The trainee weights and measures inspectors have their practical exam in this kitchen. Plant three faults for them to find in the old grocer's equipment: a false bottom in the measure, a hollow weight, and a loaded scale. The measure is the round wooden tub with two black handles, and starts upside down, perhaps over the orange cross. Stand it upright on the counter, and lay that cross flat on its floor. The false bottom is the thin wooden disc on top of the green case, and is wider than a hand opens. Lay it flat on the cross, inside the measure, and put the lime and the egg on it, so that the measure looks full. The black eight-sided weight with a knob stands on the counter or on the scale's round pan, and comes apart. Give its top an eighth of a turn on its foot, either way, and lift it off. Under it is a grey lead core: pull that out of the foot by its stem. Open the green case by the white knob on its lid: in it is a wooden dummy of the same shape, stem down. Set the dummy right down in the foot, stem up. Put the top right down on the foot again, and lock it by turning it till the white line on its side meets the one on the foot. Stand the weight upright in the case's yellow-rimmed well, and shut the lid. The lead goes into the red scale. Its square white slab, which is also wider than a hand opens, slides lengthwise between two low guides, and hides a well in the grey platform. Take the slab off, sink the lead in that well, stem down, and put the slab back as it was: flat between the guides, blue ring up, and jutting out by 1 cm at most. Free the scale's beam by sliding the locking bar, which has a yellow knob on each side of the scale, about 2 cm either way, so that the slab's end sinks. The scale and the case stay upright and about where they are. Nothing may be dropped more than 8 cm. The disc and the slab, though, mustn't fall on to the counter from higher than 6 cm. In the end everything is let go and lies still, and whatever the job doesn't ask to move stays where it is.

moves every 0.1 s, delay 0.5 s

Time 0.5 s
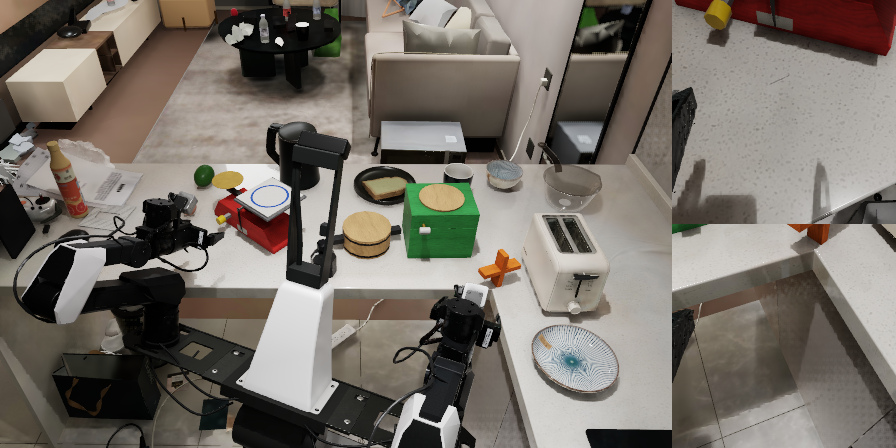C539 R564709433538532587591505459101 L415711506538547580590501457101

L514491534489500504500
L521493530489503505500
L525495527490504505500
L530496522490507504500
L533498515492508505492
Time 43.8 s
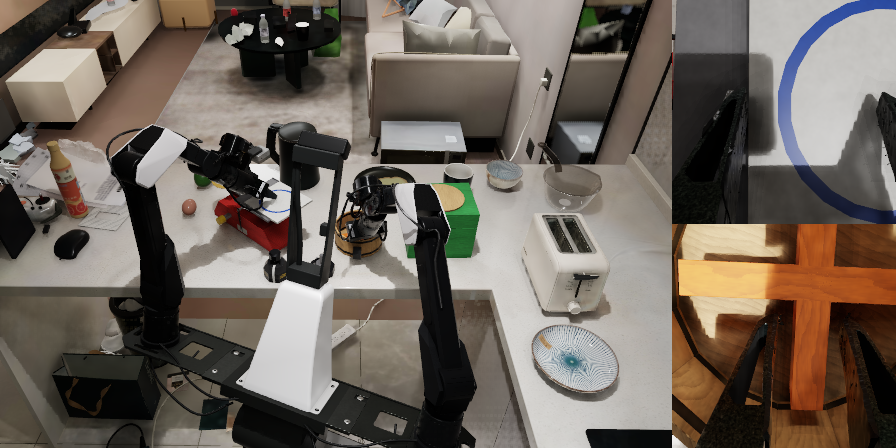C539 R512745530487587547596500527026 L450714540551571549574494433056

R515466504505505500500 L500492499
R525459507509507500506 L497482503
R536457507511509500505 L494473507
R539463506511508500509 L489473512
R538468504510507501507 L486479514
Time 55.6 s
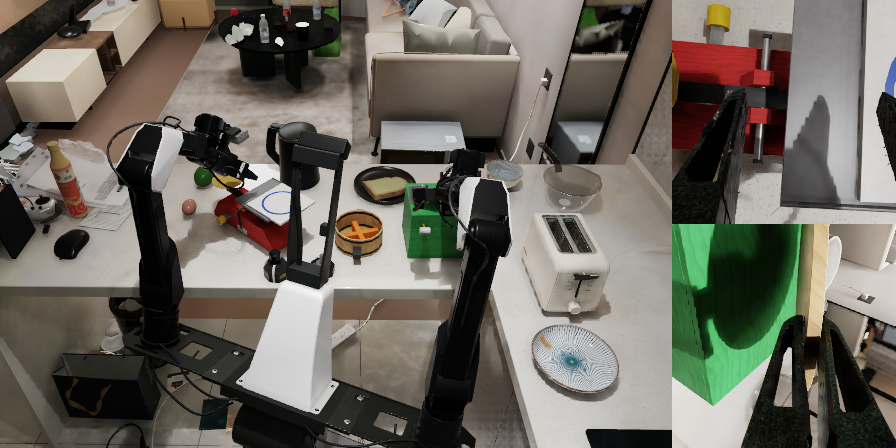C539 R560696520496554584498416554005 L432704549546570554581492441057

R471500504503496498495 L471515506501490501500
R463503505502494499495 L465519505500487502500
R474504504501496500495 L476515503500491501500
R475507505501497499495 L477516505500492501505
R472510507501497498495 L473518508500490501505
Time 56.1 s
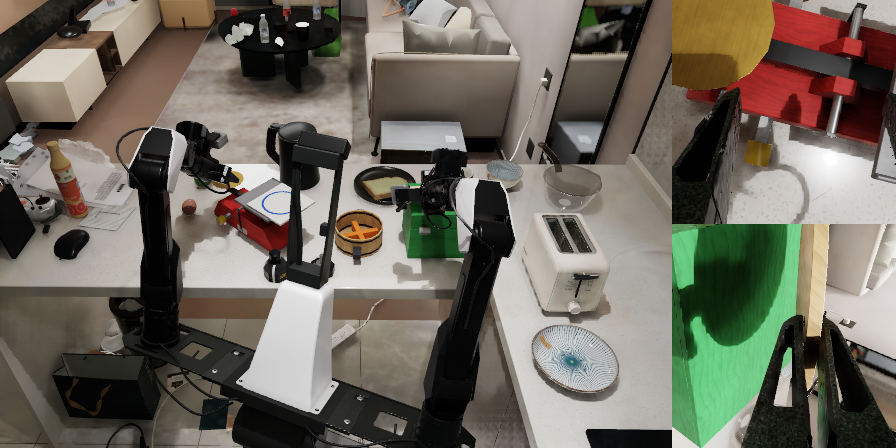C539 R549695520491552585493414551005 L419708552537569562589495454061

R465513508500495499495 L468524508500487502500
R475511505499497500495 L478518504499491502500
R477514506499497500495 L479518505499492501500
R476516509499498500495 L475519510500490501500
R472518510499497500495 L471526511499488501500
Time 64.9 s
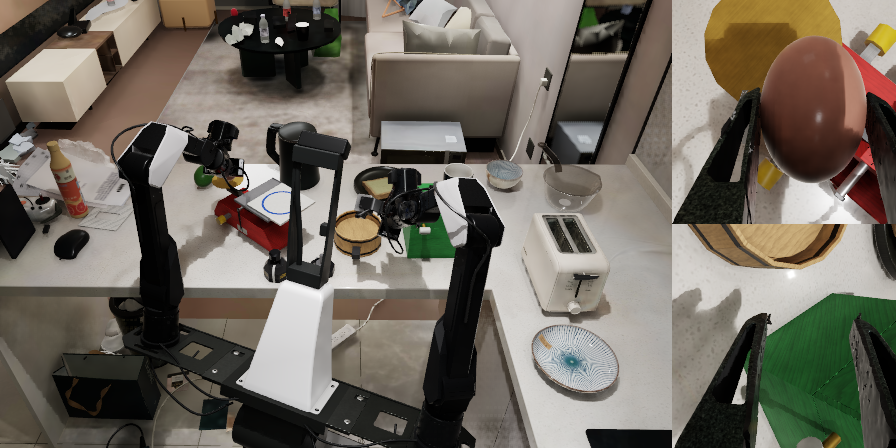C539 R526716513481569570537439570038 L423707559501568573600504495043

R507496497500506506500 L527496495500504499500
R506496497501506506505 L527498495499504500500
R507497497501508508505 L531498494500503500500
R509497496500509509500 L541498493500505499500
R506497497500505506500 L527500495500503500500
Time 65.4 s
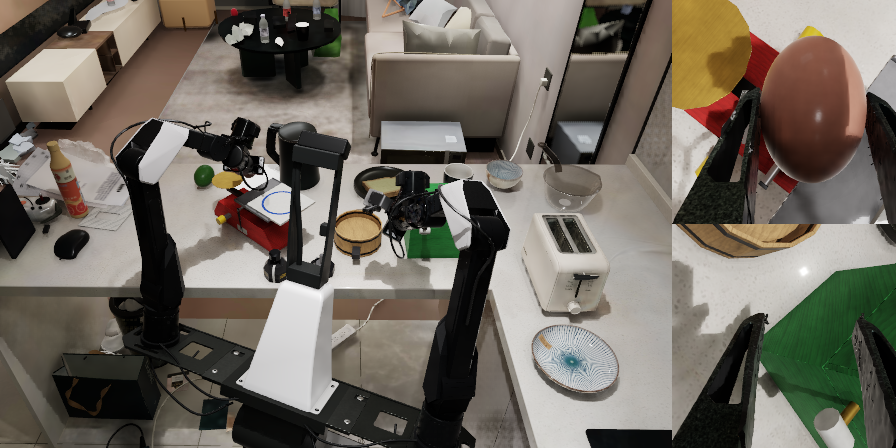C539 R531714511483566573554445563038 L438703556505567574599505489043

R506496497501505506500 L527500495500503500500
R508496496500508508500 L532501493499503500500
R510496496500509509500 L540501492499504499500
R506496498501506506500 L526502494500503500500
R506497497501506506505 L526503494500503500500
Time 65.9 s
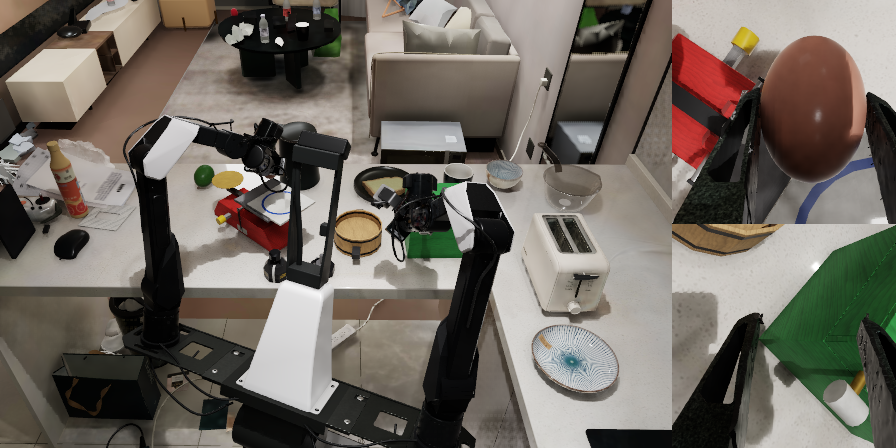C539 R534713510485564575567451556042 L452703554509567573599505484043

R507498496500508508505 L530503493
R510497496500509509500 L538503491500503499500
R506497498500506506500 L526506493499504500500
R506497498500506506500 L525506493
R507498497500508508500 L530506493500502500500
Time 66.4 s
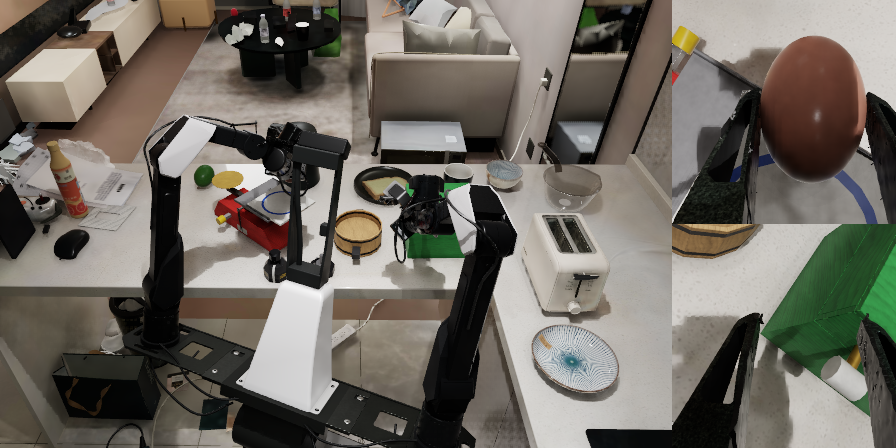C539 R538712509487562577580460546044 L465704551511568573598505480043

R510497497501509508500 L538507490499503499500
R506497497501506505500 L525508492
R506498497500506506500 L524507493
R507498497500508508500 L528508492500501499500
R510498497500509509500 L536510490
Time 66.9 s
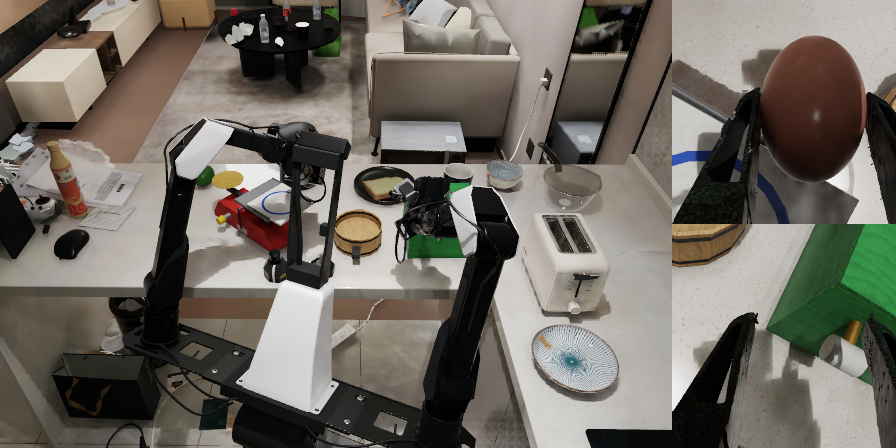C539 R542711508490561579590472534046 L480705548514568572597504477043

R506498498500506506500 L524511492
R506498498501506505506 L523511492499502500500
R507498497501508508506 L526511491
R509498497500509509500 L531512489499501498500
R507498498500506505500 L523513490
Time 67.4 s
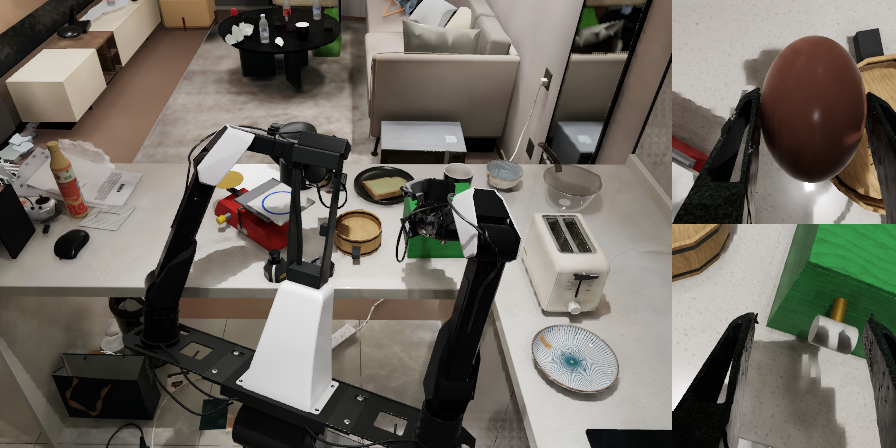C539 R546711507494560580597483520046 L494710543517569571597502475043

R504498498500504503500 L518512492
R503499498500503504500 L517510494
R503499498500503504500 L516508494499500499500
R503499498500503503500 L514508494
R502499499 L511507495
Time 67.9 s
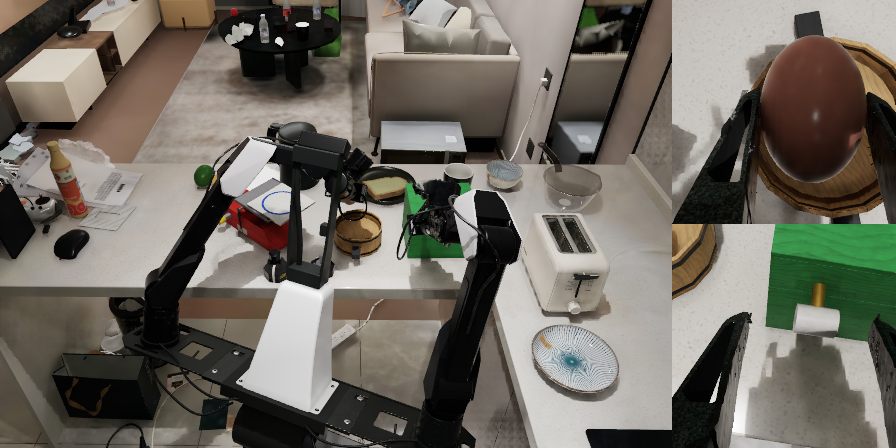C539 R549710506497559581599494508052 L506717539518570569596502473043

R501499499500501502500 L509504496
L505502497
L505502498
L505502498
L506503497
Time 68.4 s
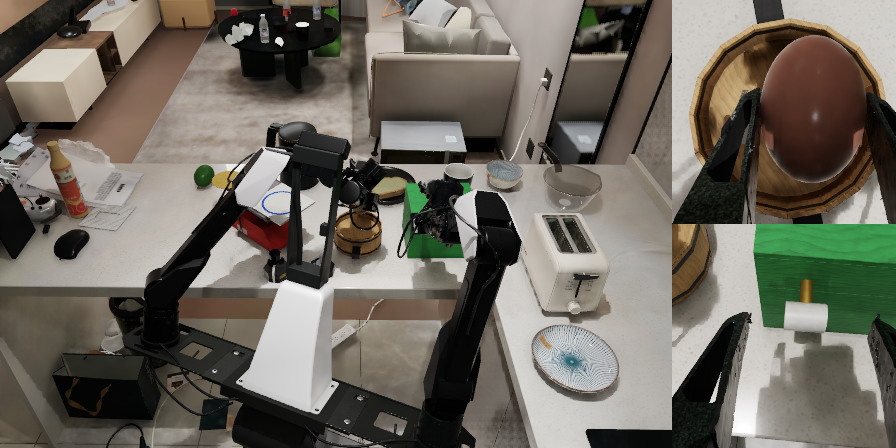C539 R551710505499559581600498503052 L513721536519571568596500473043

L506504497
L505503498499500499500
L502501499
hold
hold
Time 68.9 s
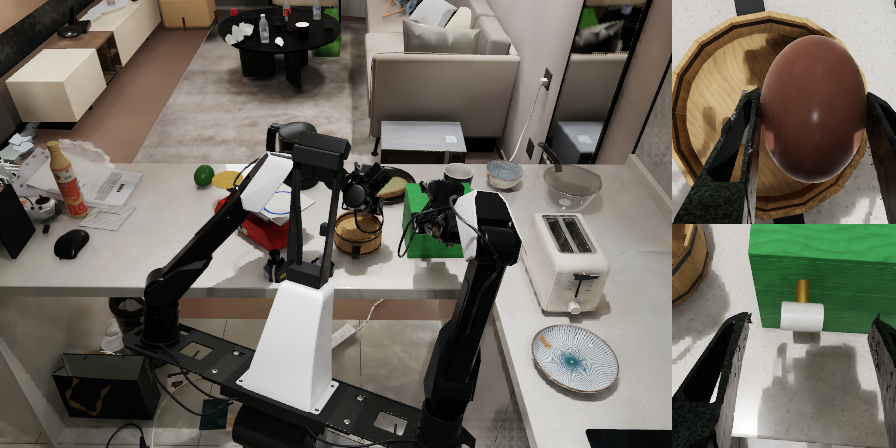C539 R551710505499558581600499502052 L516722535519571568596500473043

hold
hold
R500505501 L501504501
R500509502 L501508501
R500520505 L501518502
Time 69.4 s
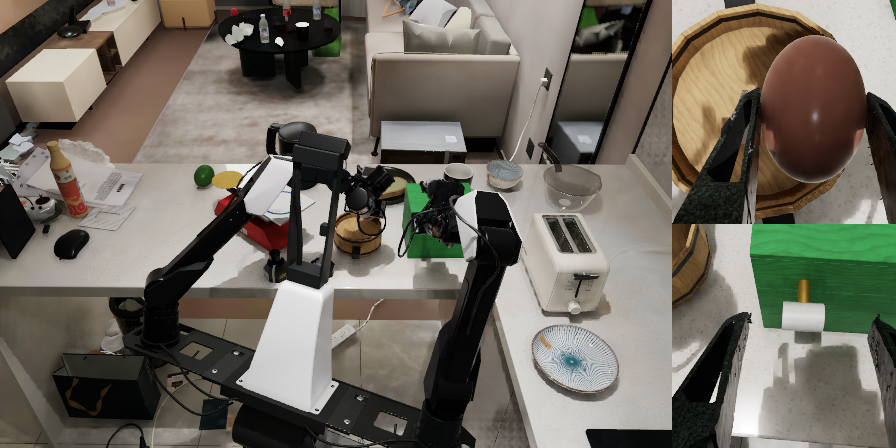C539 R551710505498559581600500502052 L517723535519571568596500473043

R500531508498501500500 L500526502501501501500
R500534511497501500500 L499529503
R499531515 L498528503
R499522514 L498521503
R500516511 L498515502
R500508507 L498508502
R500503504 L499503501
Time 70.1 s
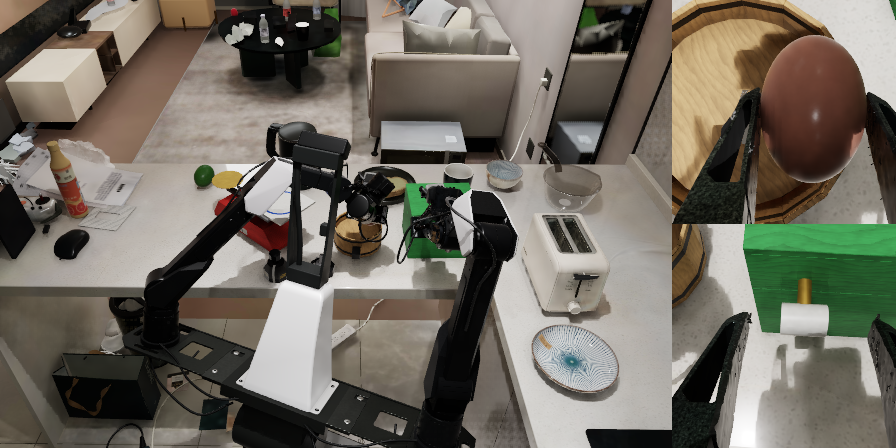C539 R551717508499558581600500501052 L518731534521570568596499472043

R500501502500500500494 L499502501500500500514
R500501501500500500494 L499502501500500500508
R500501501500500500488 L500502500
R500501501500500500488 L500502500
R500501501500500500488 L500502500
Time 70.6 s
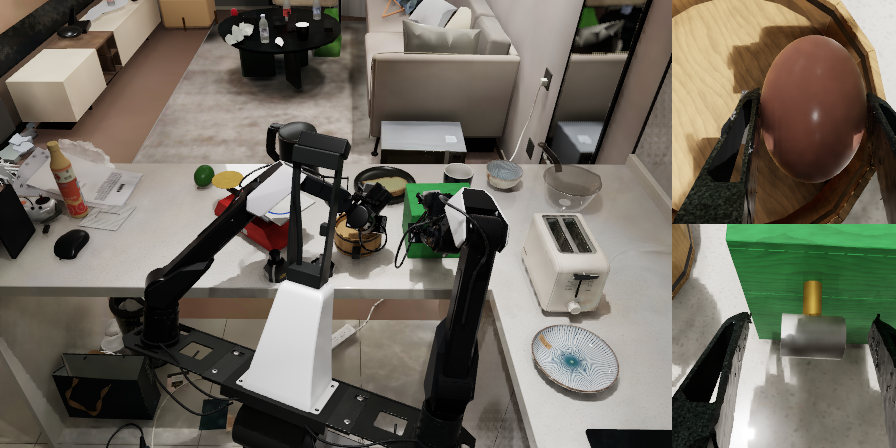C539 R551723512499559580600500501052 L518736535520570568596499472043

R500500500500500500488 L500502500
R500500500500500500488
R500500500500500500488
R500500500500500500488
R500500500500500500494
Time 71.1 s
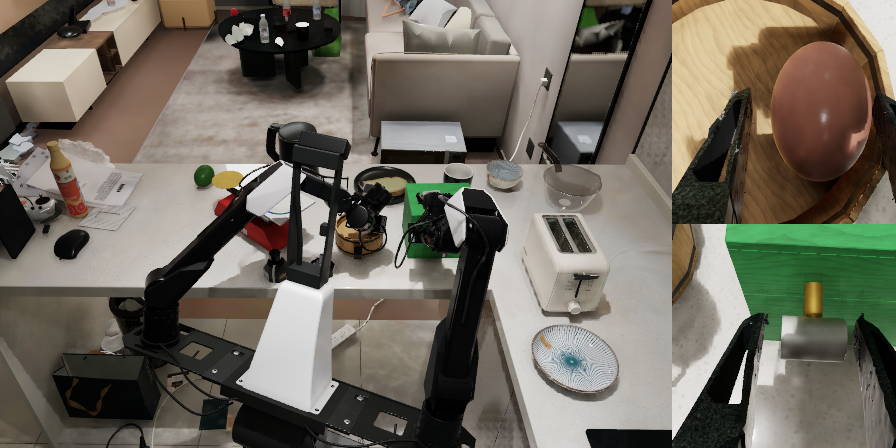C539 R551723512499559580600500501034 L518736535520570568596499472052

R500500500500500500494
R500494501501500500494 L499494499
R500488502502500500504 L499487497
R500474507505500500500 L498472496
R501461510509500500500 L499459495
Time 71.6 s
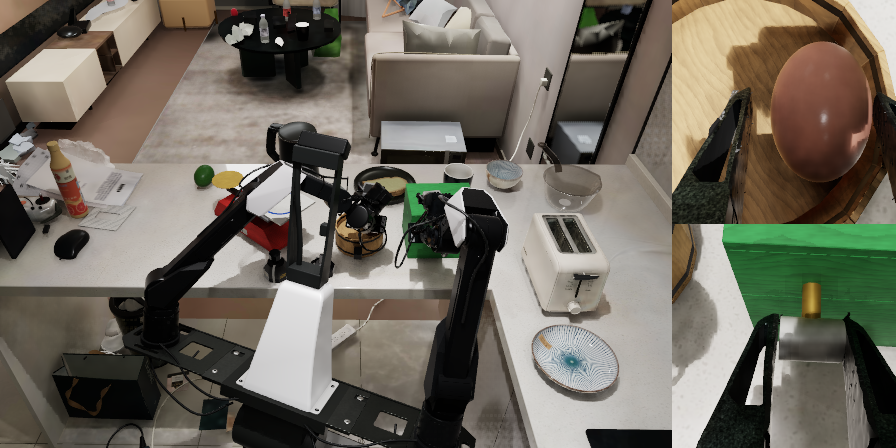C539 R551723512499559580600500501026 L518737535520570568596499472052

R501450516512500500500 L497451499501502496500
R501446521514501500500 L494450504502504495500
R501447526514501500500 L484450511503507493500
R501452527513500500500 L478452514503509491500
R501462525511500500500 L472456514504508490500
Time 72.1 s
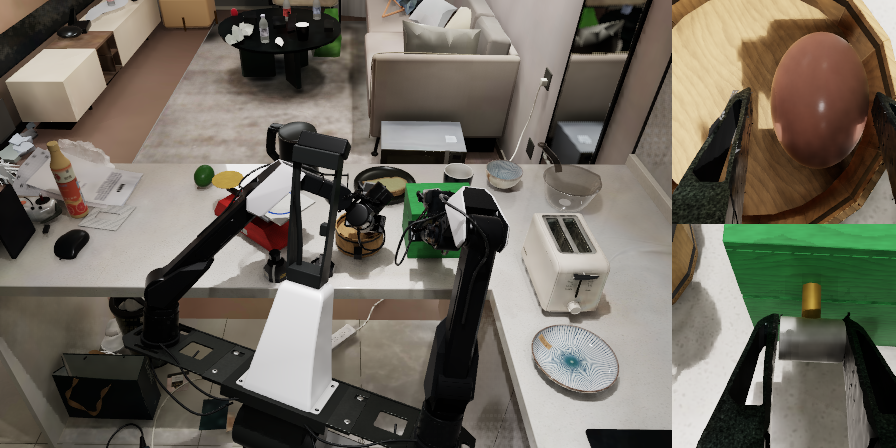C539 R551720513499559580600500501026 L517732533518572567596502472052

R501472522508500499500 L469462515505506490500
R500477521507500499500 L469468511505506491500
R501483515505500500500 L478478508503503494500
R501485516505500500500 L476478507504503493500
R501484520506500500500 L472477506506506492500
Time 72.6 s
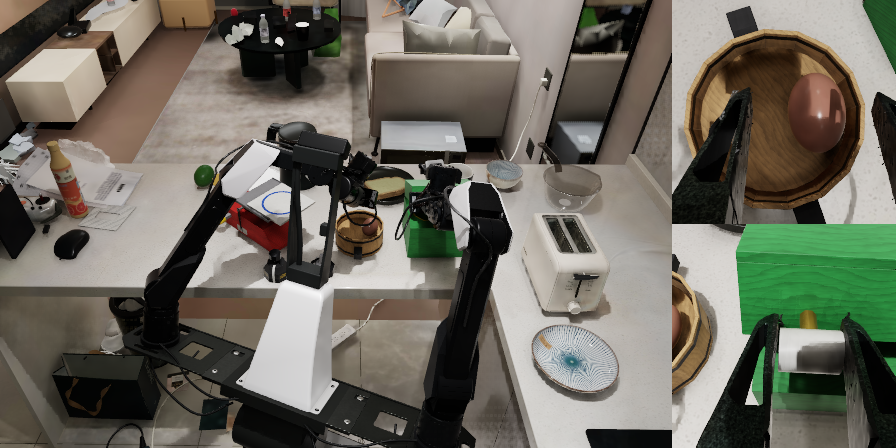C539 R551700523499545589600501501026 L511711537537566566590493457052

R500483523507500500500 L463474507506505491500
R499489516505500499500 L473477507504502492500
R499491518504500499500 L472481504505502492500
R500490522505500500500 L469483501506504491500
R501489526506500500500 L461482502507503491500
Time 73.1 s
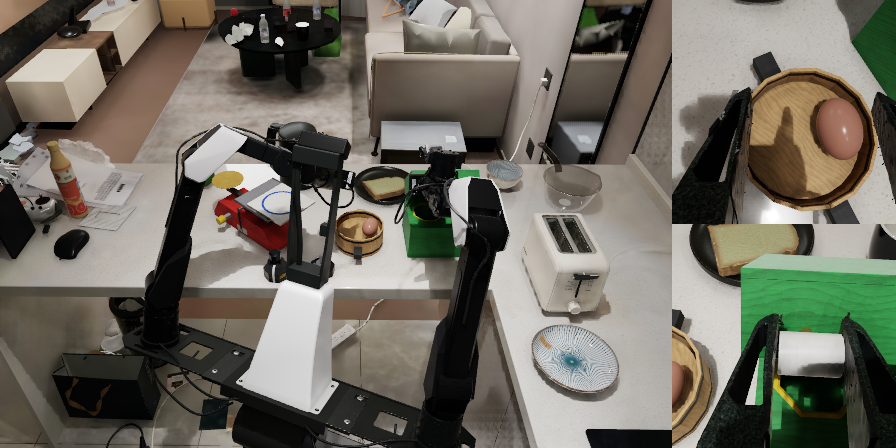C539 R551692531498537593600501501026 L501701539552556564583486445052

R500494517504500500500 L472483504505501493500
R499496518504500500500 L471487501505501493500
R499496522504500500500 L467487498507502491500
R499496527505500500500 L459485498508502490500
R500499518503500500500 L471486500505500492500
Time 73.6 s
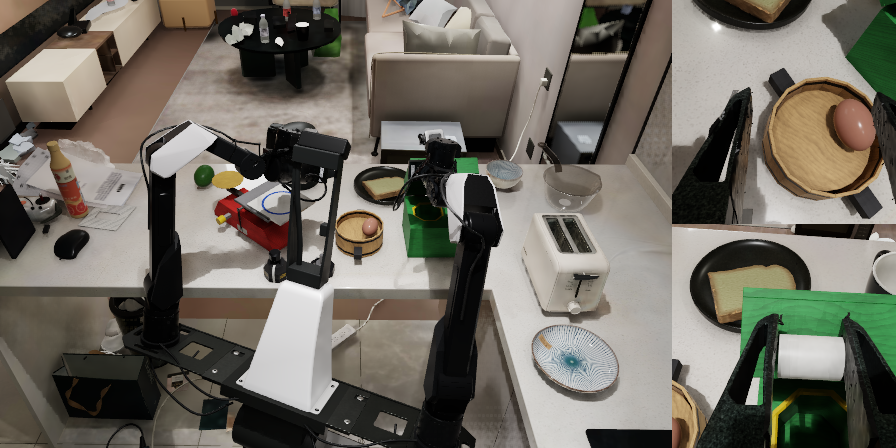C539 R551686541499529596600501501026 L487692541565541564575479437052

R500501520504500500500 L470490499505499493504
R499502526505500500500 L467488496507501491500
R499503528505500500500 L464490496506501491500
R499507532505500500500 L470489497505499493500
R499509536506500500500 L476493498504498495500
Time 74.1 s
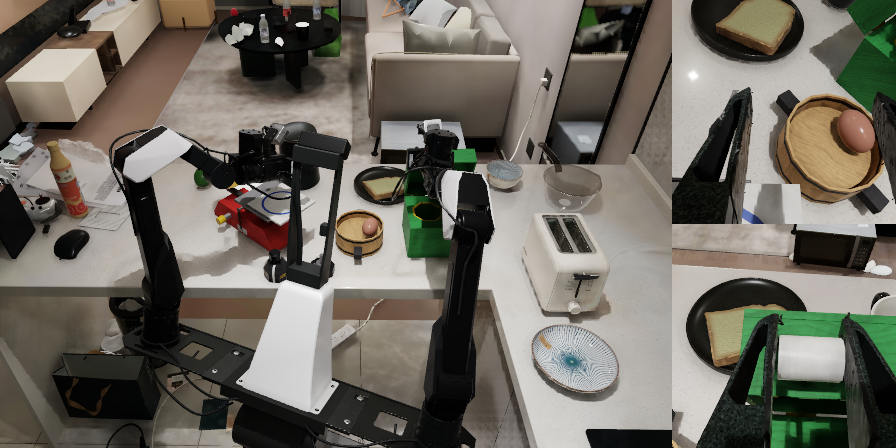C539 R551683550499523597600500501026 L474687540573526563568475431052

R499510525504500500500 L486494498503499496500
R499511517502500500500 L493496500
R499510514501500500500 L497497500
R499509510 L498496500
R499508505 L498496500
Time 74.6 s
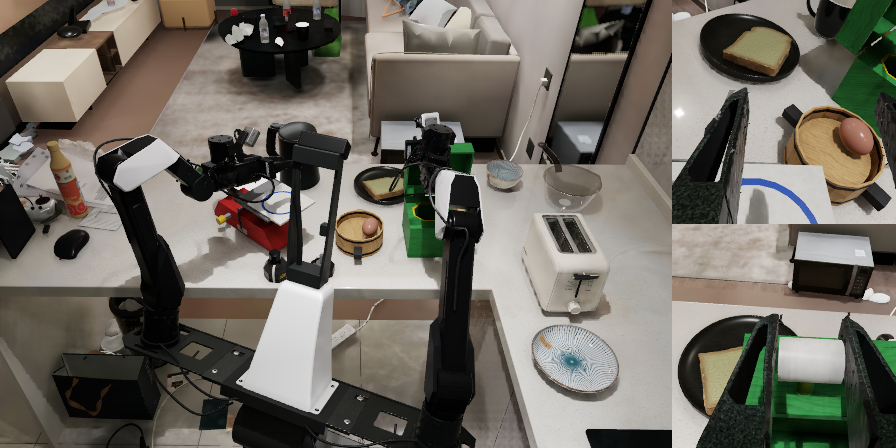C539 R551682563499513599600500501026 L462684538578512562562473427054

R500506502499500500519 L498497500
R500506501499500500519 L498497500
R500506500499500500512 L499498500
R500502500
hold
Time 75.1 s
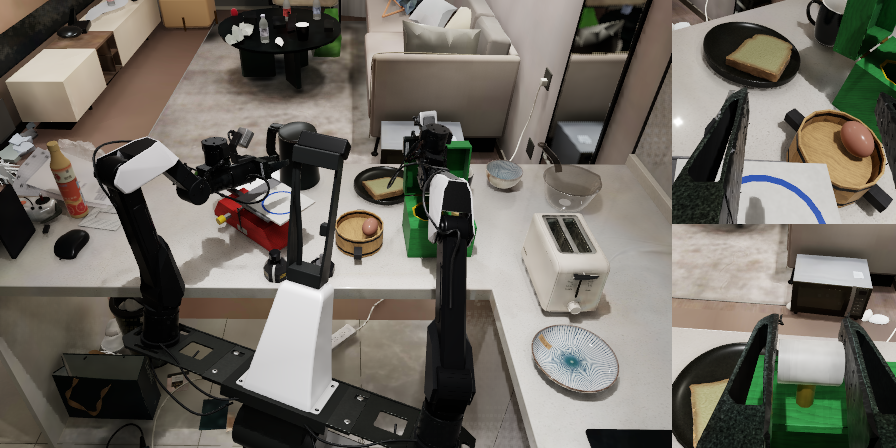C539 R551683569499508600600500501026 L461683538578510562562473427054

hold
hold
R501498494
R501497487
R497495475499499499500
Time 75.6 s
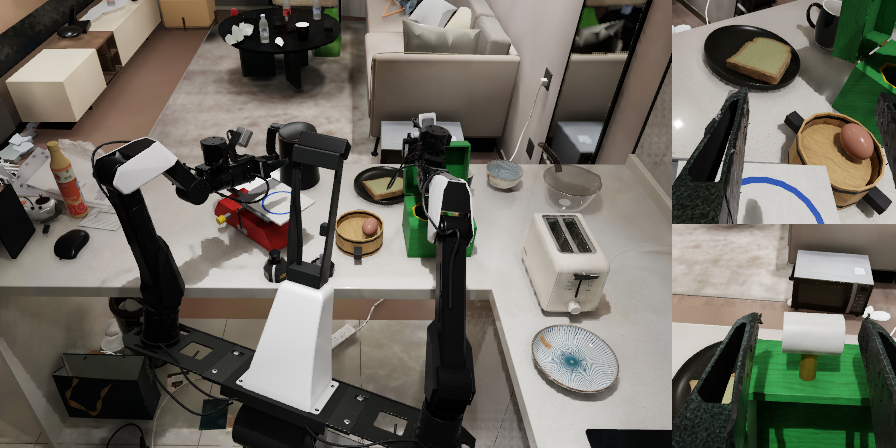C539 R550685569499509600600500501043 L460683538577509563563473427054

R495489465499499499500
R497487473
R488493477499497499500
R480504477496495498500
R475513476494493498500
R475513476494493498500
R475512476494494498500
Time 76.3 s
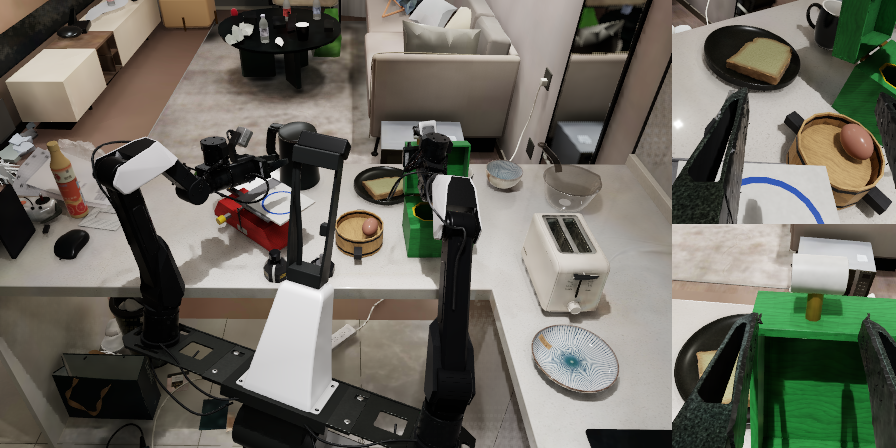C539 R549687559497513599600500503043 L460683538577509563563473427054

R473511476494493498500
R482506484497495498500
R483507484497496498500
R479511480495495498500
R473515476493493498500
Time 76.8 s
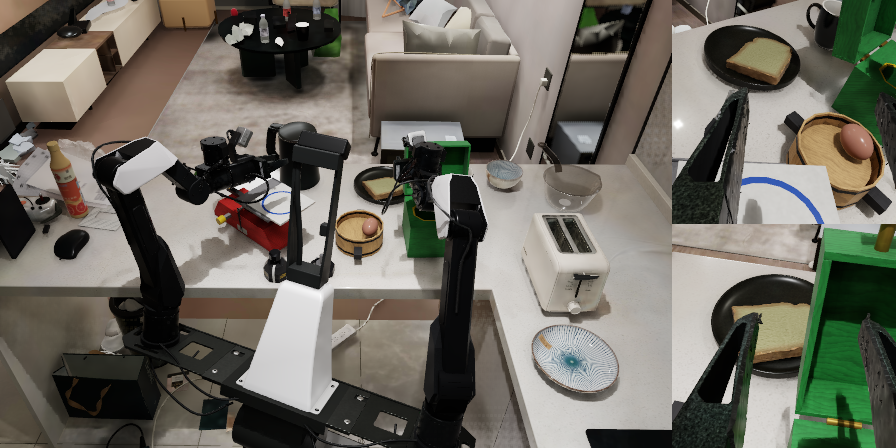C539 R539693548489523597599497512043 L460683538577509563563473427054

R483508484496495499500
R483508483496496498500
R478512480495495498500
R472515476493493498500
R482510484495495498500
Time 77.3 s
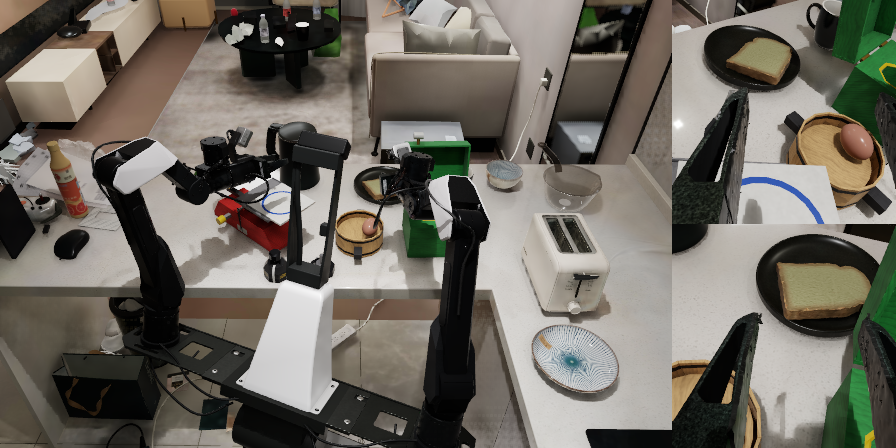C539 R529700539480532593597496522043 L460683538577509563563473427054

R483509483496495498495
R479512480495494498495
R474516476493493498500
R483510484496495498500
R482510484496495498500
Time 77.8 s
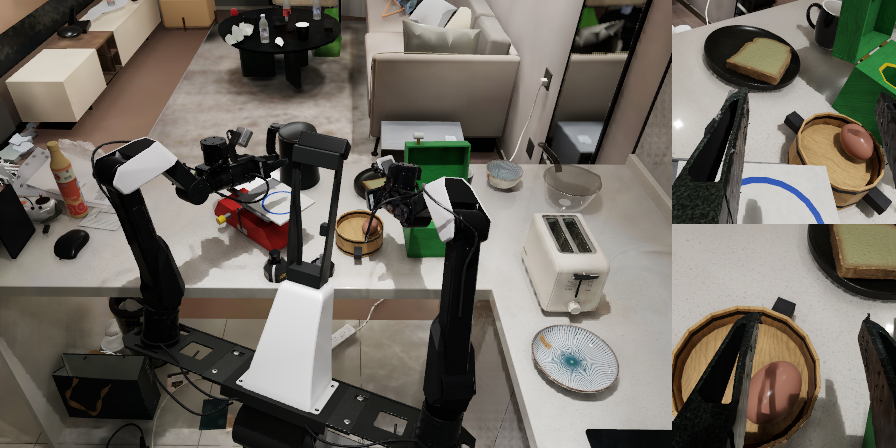C539 R519706531474541587595496531043 L460683538577509563563473427054

R478513480494495498500
R473516475493493498500
R482511483496495498500
R483512484495495498500
R478515480494494498500
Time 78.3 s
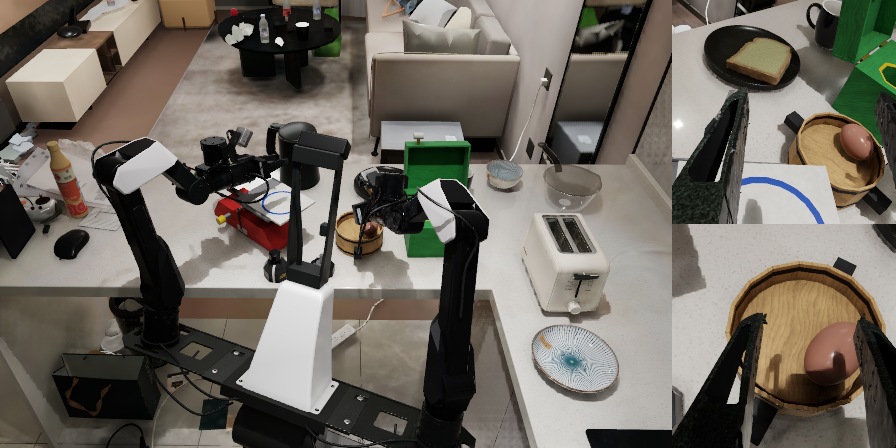C539 R511712523468549581592496538039 L460683538577509563563473427054

R474518476493493497500
R481514483495495498500
R484511486496496499500
R486511486496496499500
R485512485495496498500
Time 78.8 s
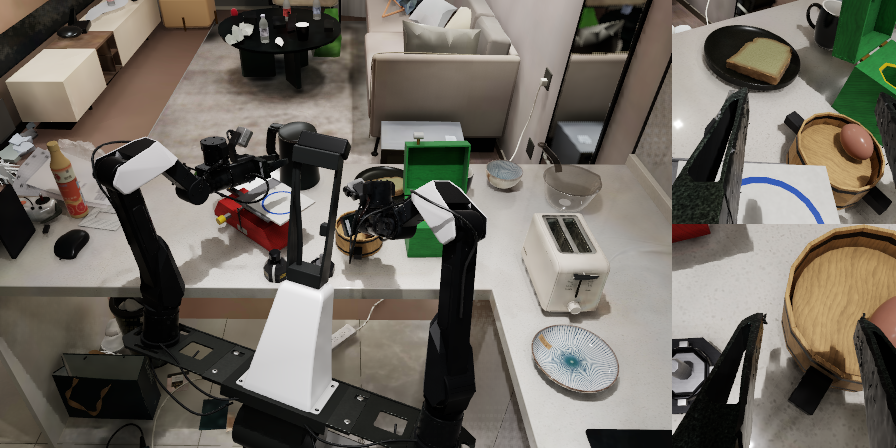C539 R501718514463557574588497547039 L460683538577509563563473427054

R488510488496497498500
R489507491497497499500
R492506493498498499500
R495504495
R495503495499499499500
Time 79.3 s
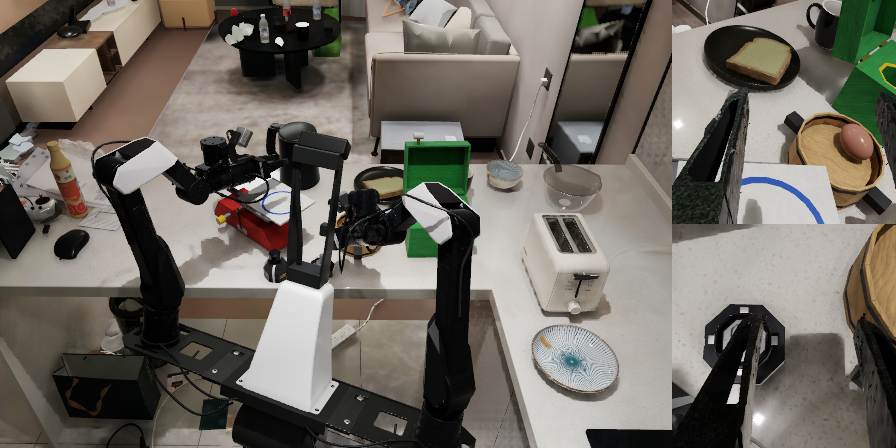C539 R493724506459563566585499553039 L460683538577509563563473427054

R495503495499498499500
R494505494
R494505494498498499500
R494504494
R497502497
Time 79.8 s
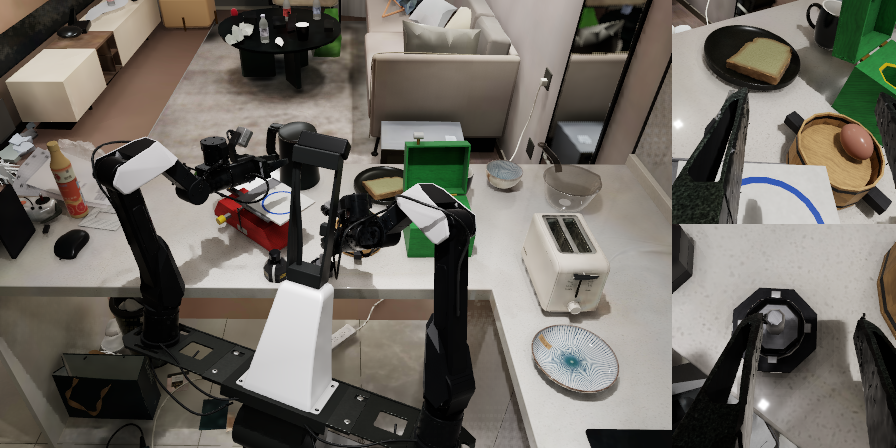C539 R490726504458565563583499555039 L460683538577509563563473427054

R498501499
hold
hold
hold
hold
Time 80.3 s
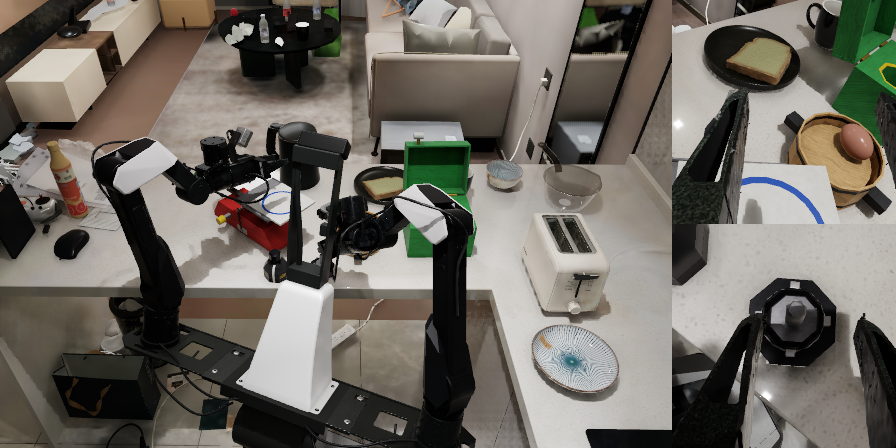C539 R488728501458567561582500557039 L460683538577509563563473427054

R499504499
R499508500
R497519501500502500500
R495529501
R493532504
R493530507498501499500
R493520509
R494514508
R497507505
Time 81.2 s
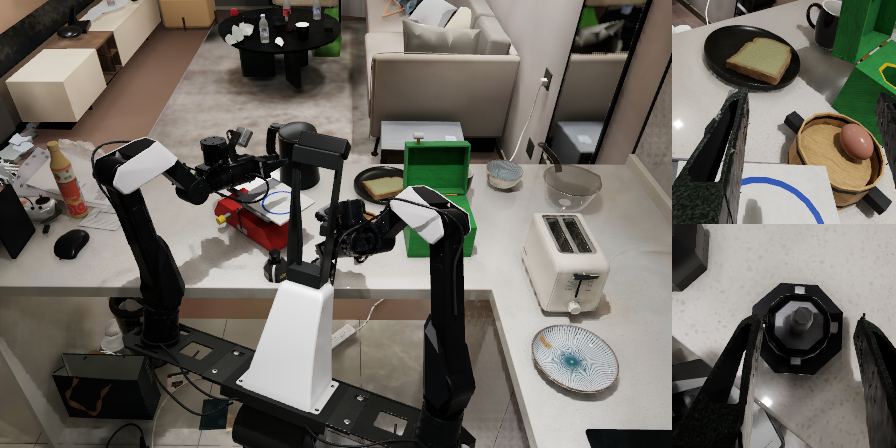C539 R486732502458566563583500556039 L460683538577509563563473427054

R500503502
R500500501500500500460
R500499501500500500460
R500499501500500500475
R500499501500500500489
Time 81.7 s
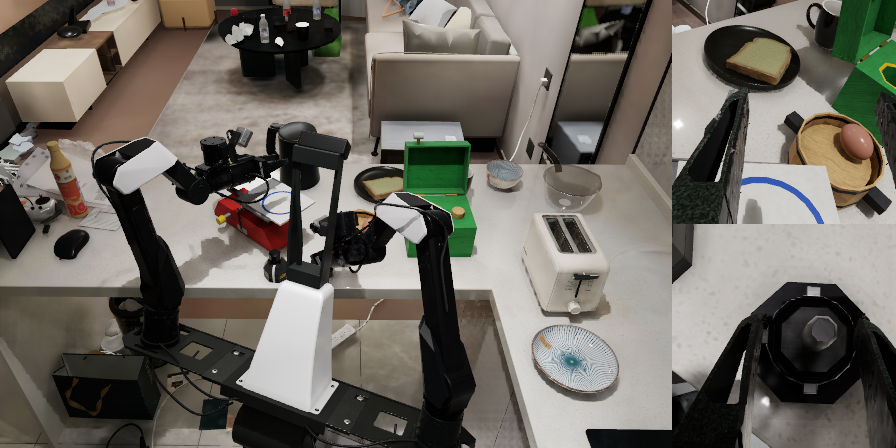C539 R483741505459568562583500555039 L460683538577509563563473427054

R500499501500500500488
R500499500500500501488
R500494500
R500489500
R500483500
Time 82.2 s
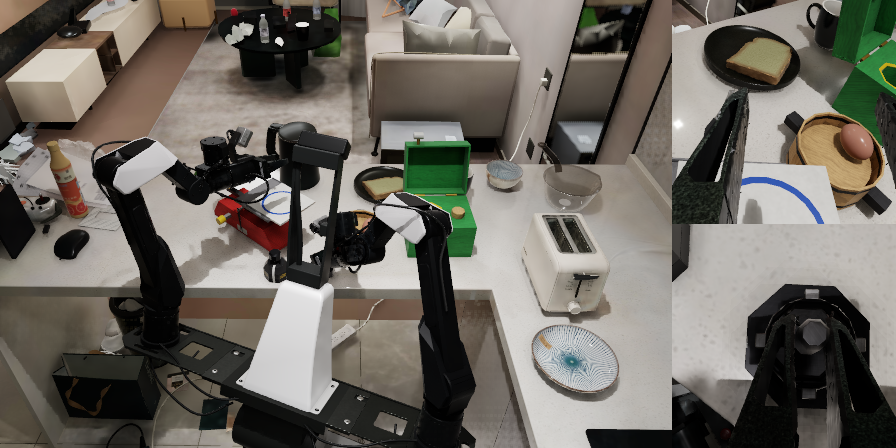C539 R483741505460568562584500555012 L460683538577509563563473427054

R500476502
R499471504501500503490
R500470505499501505490
R501473507494502510490
R501476509491503515490
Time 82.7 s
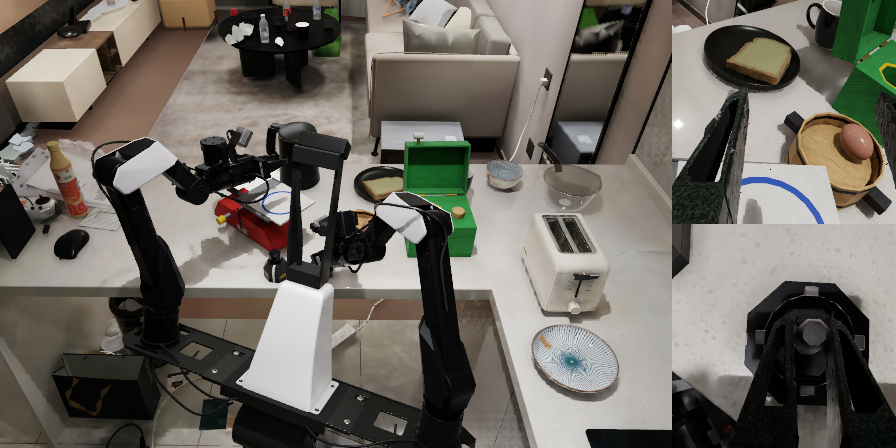C539 R484741504460570560583501555012 L460683538577509563563473427054

R503479512490504515490
R505481513490504514490
R503481512490503515490
R502482512489504515490
R502483512489504515490
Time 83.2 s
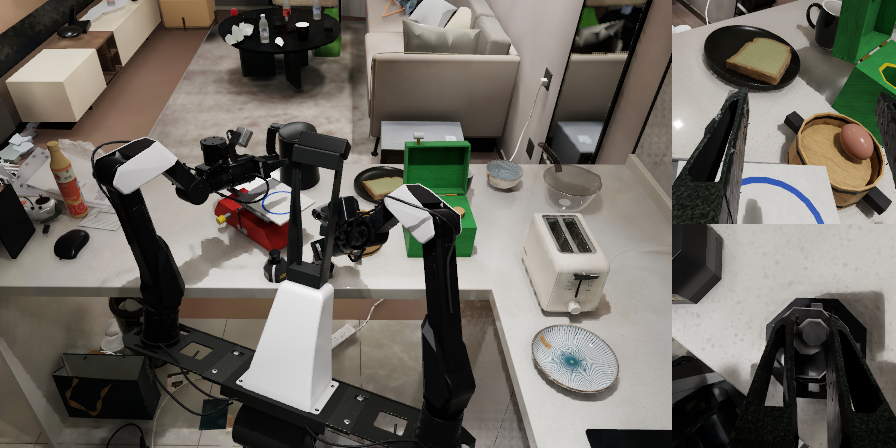C539 R482731504451570553583517554012 L460683538577509563563473427054

R501484512489503515490
R501486511489503515490
R500486512489503515490
R500486512489503515490
R499486512489503515490
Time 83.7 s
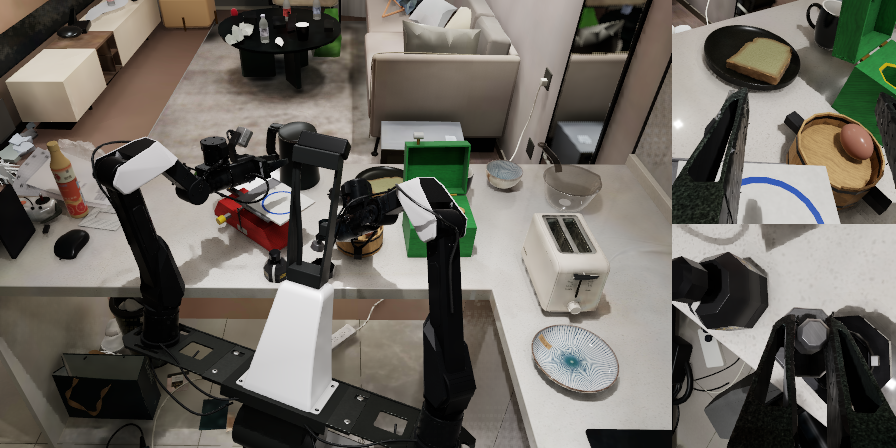C539 R483724508436566540577549541012 L460683538577509563563473427054

R499487512489503515490
R498488512489503515490
R498488512489503515490
R497488513489503515490
R497488513489503515490
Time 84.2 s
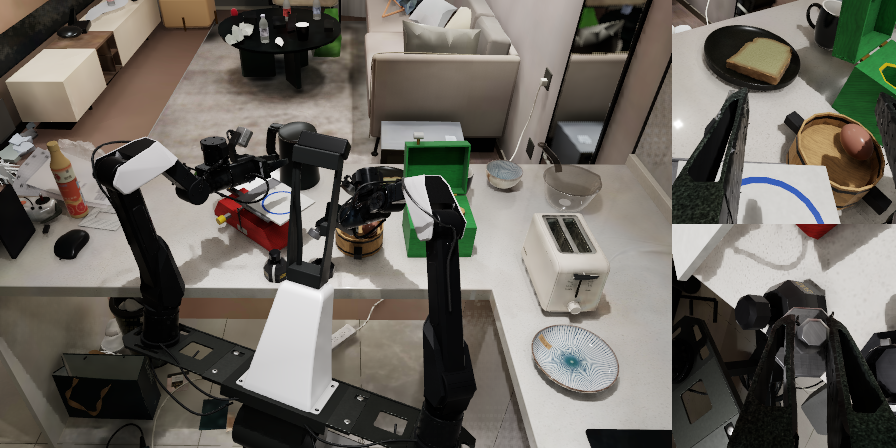C539 R482718513422554530561576523012 L460683538577509563563473427054

R497488513489503515490
R496488513490503515490
R496488514490503515490
R496489514490503515490
R496490514490503515490
